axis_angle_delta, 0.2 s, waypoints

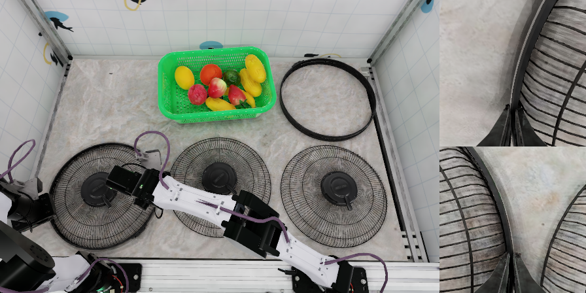R 269 183 19, 47 8 -88, 19 -98 1, 4. L 159 487 19, 6 4 -100, 46 -89 0, 4. Camera -1 -5 857, 42 0 -91, 1 -100 0

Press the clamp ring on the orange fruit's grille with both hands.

right position: -0.2 -0.2 -0.4; rotation: -0.59 0.67 -0.45 0.6; gripper: 0.0
left position: -0.1 -0.1 -0.4; rotation: -0.68 0.32 -0.66 1.2; gripper: 0.0
